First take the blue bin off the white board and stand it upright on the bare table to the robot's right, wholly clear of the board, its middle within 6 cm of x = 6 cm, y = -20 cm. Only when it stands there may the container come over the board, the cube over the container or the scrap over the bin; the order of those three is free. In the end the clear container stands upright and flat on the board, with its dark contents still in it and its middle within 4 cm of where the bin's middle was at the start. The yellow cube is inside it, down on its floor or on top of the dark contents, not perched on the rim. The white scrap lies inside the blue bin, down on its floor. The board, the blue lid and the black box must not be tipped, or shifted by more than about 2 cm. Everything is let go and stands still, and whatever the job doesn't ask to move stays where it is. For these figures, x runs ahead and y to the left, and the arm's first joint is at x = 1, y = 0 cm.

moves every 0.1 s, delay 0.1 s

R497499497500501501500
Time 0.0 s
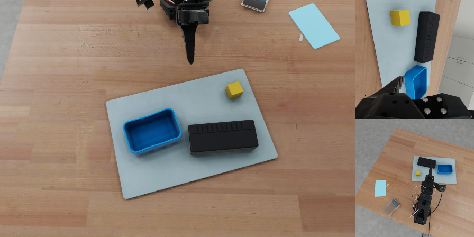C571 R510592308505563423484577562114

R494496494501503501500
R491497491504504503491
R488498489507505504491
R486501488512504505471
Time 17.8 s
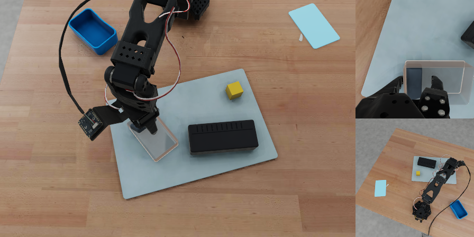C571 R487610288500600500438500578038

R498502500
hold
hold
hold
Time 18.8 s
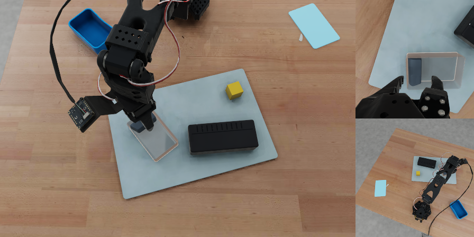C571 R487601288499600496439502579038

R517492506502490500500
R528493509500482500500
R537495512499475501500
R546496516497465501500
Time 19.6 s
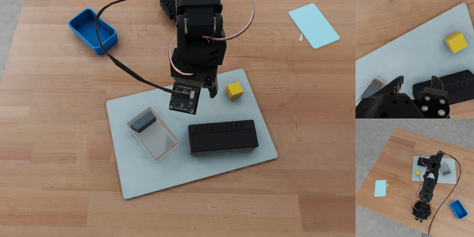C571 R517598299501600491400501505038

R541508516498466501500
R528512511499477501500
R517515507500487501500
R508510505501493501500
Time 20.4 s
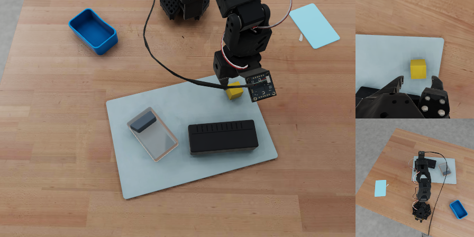C571 R530603303504599489404501470038

hold
hold
hold
hold
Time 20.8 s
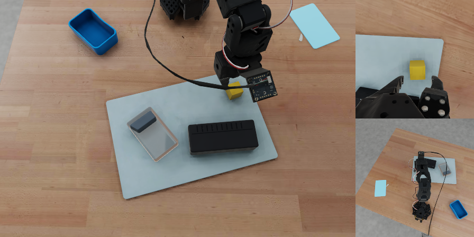C571 R530603303504599489405500469038

hold
R501507501
R503515502500499500500
R503516502500498500496
R502514503
R501508501500500500463
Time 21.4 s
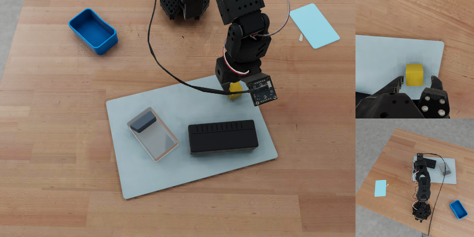C571 R531608303505599488406500467035

R500502501501500500465
R500500500500500500478
R500499500500501500478
R500492499500501500478
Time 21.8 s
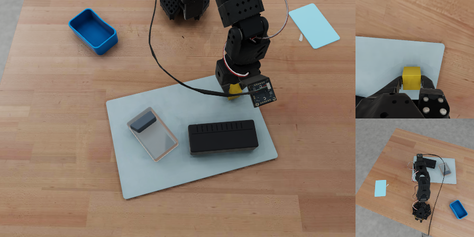C571 R532609303504599489406500466023

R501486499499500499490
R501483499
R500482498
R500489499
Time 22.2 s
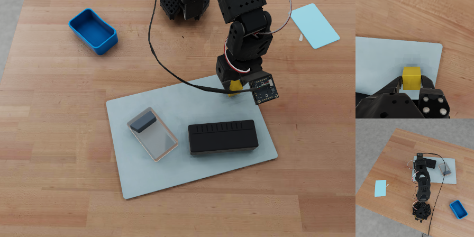C571 R531605304504599491406500466022

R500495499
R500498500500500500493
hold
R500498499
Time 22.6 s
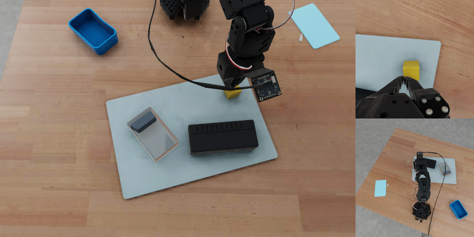C571 R531604304504599490406500466000

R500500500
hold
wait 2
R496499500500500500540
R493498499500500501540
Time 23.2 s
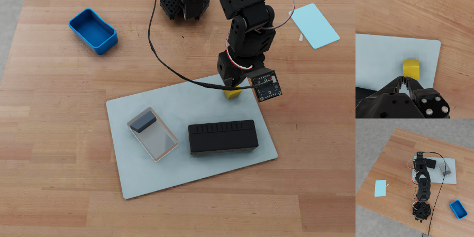C571 R532604304504599489406500466009

R493498498500500500531
R492500499501501501512
R497508502501500501500
R501517503501498500500
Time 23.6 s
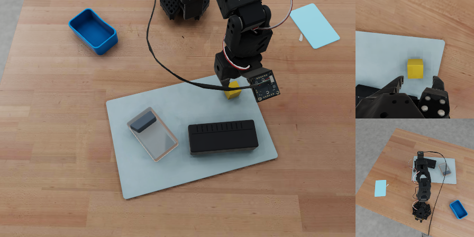C571 R530604304504599490406500465040

R502518503501498500496
R502515503
R502509501500499500461
R500503501500500500463
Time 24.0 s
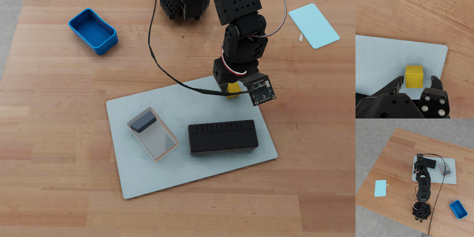C571 R530609304504599489407500463024

R500501501500500500476
R500501500500500500478
R500494499500500500478
R500487499499500500478
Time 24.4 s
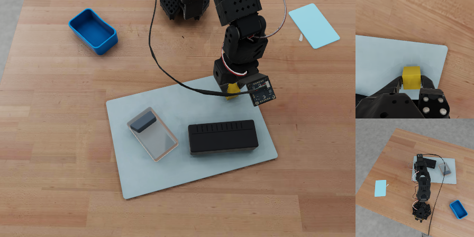C571 R530609304504599489407500463023

R500484500
R501482498
R500489499
R500496499
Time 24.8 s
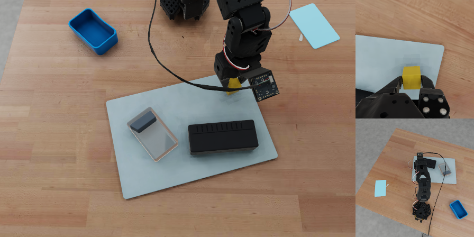C571 R530604304504599490407500463023

hold
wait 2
R500498499
hold
hold
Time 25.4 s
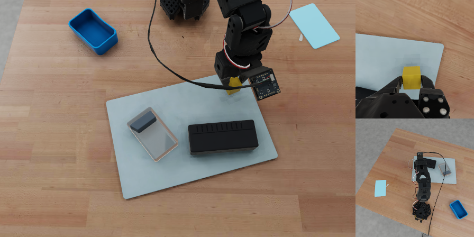C571 R530604304504599490407500463023

R494490496500504500490
R489481493499509499490
R476481482498518499490
R464487476499526499490
R455495468497533498490
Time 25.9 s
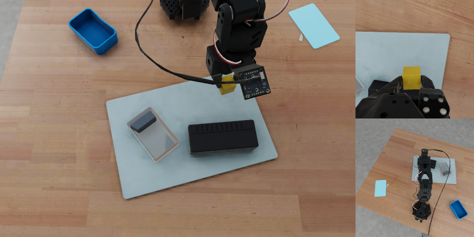C571 R522595298503599485401500483023

R451501464496535498490
R451503465496531498490
R453504469496527499490
R463507477498520499490
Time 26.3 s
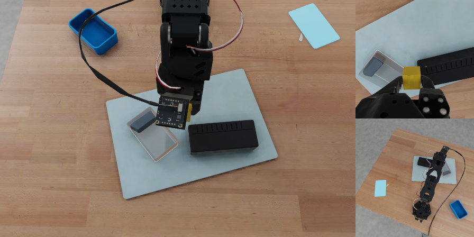C571 R502595284498598478403504526023

R472508484499514499490
R482512489499509499490
R487515492499507500490
R493522497502504499490
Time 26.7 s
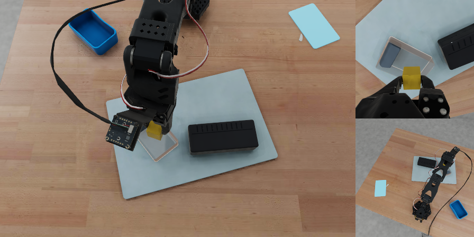C571 R494600279496598479408504538023

R496527500504503499490
R498522501504502499490
R499515501503502499490
R498507499500502500514
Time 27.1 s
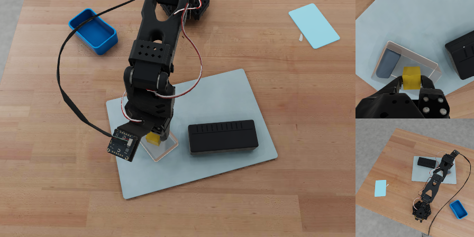C571 R494607279496598483408503539023

R498504499500502500511
R498502499500502500509
R498503500
R498502500
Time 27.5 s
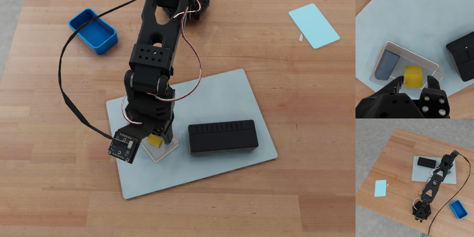C571 R493607279496598481408504539033

R498502501
R498502500
R499501501
hold
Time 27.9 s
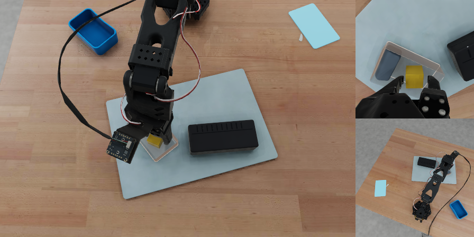C571 R493608279496598482408504540033

hold
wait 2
R499488500498500500500
R498474499496500501500
R500475499496500501500
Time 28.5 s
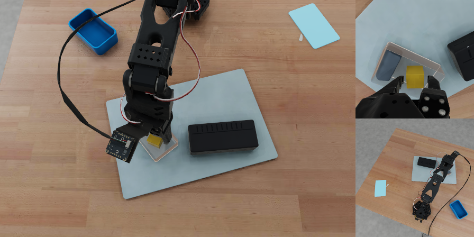C571 R493605279496598482409504541033

R502483500
R510490503501499499500
R517491504
R529493511501498498500
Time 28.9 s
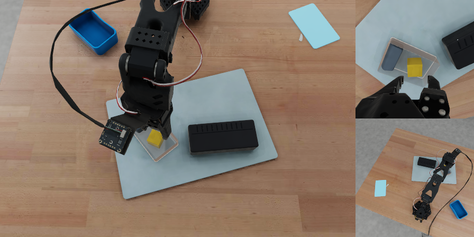C571 R495599280496598479409505542033

R539494516501499497500
R548496522501502496496
R554498527502504495500
R556499532504505495493
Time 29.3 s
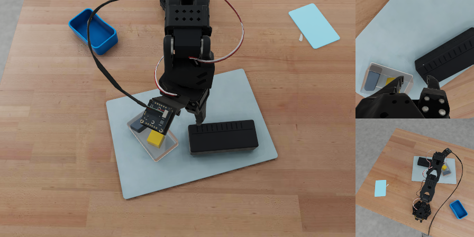C571 R513598288501599483413509548030

R555499534504507495495
R553499537505507496493
R550499540506507497495
R550500542506506499494
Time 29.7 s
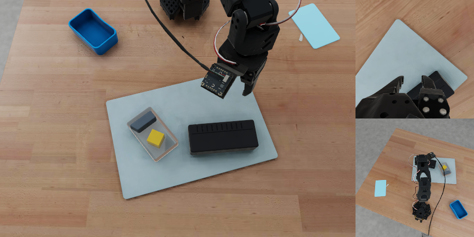C571 R536598302506599488422512561022

R549501543506505500500
R547501544506504501500
R546500544505503502500
R543505545504501503500
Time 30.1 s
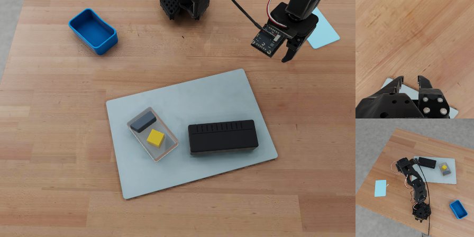C571 R556598319506600495429508570019

R541510546503499502500
R532517539502497502500
R525521532501495501500
R514521520501497501500
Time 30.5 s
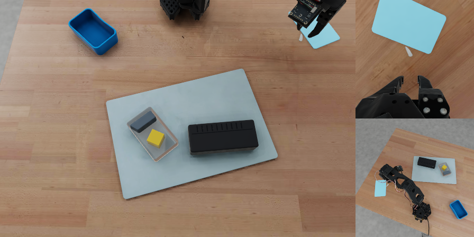C571 R570604334503600498429503570019

R507520512500497501500
R502511505
R500503504
R501500502
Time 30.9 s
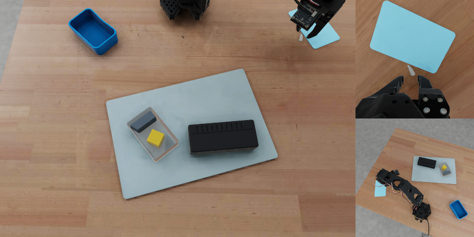C571 R572609336502600499427502569019

R501500502
R501500502
R501500502
hold
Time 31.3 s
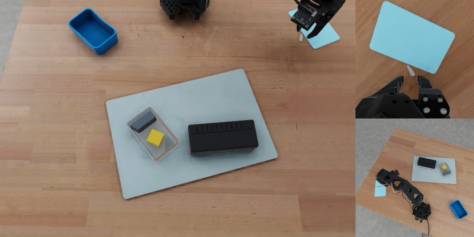C571 R572609337503600499427503568019

hold
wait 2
R500507500
R500514500
R498514501
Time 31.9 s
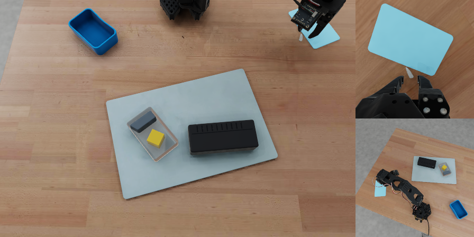C571 R573611337504600498427505568019

R498510501
R499505500500500501481
R498504500500500502481
R497503501500500502491
